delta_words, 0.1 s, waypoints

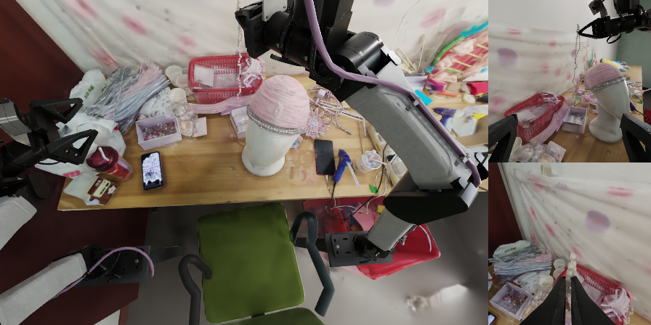R 3 258 411, -63 21 74, 76 -1 65, 4. L -334 362 236, 82 -12 56, 57 -2 -82, 90. Camera 714, 2 93 35, 100 -3 0

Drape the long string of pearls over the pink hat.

R right 1 up 28 near 13 tipaway 3 ccw 2 tipleft 2 close 4 L up 1 tipleft 1
